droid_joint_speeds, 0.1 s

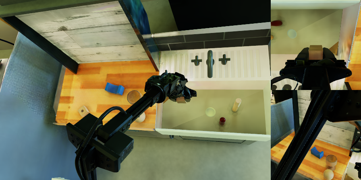R joints -21 39 5 1 44 -25, 348 -143 109, 2 -2 -100, -5 100 -2, 28. Camera 162 -243 792, 27 34 -90, 14 -94 -31

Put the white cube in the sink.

[-0.02, 0.48, -0.13, 0.01, -0.29, -0.02, 1.00]
